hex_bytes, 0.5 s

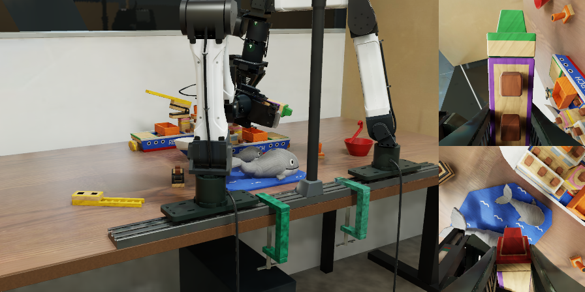R 69 160 1246, -18 98 8, 41 0 91, 31. L 114 188 1219, 62 7 78, -22 97 8, 31. Camera 379, 0 24 97, 100 0 0

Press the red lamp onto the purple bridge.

7D780B8077FE7D37FE8188068097FC800800800CC6
